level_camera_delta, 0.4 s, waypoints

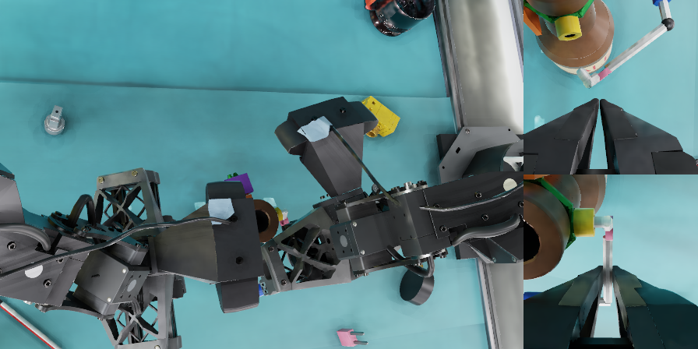R 263 556 64, -1 100 0, 93 1 36, 4. L 136 565 51, 58 81 8, 16 -2 -99, 0. Camera 696, 36 90 23, 93 -37 0

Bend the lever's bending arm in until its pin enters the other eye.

R496500498500500500496 L500500500
